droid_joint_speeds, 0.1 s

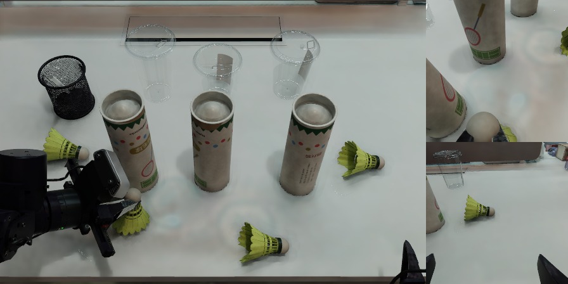R joints 0 1 0 -9 0 2, 241 -299 116, 98 1 -21, 1 -100 -5, 87. L joints -6 91 38 9 42 41, 347 150 69, 45 -72 -52, -87 -47 -10, 17. Camera -4 9 702, 59 1 -81, 1 -100 -1

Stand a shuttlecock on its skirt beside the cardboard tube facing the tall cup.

[0.00, 0.00, 0.00, 0.00, 0.00, 0.00, 0.01, 0.20, 0.63, -0.05, 0.98, 0.54, -0.31, 1.00]
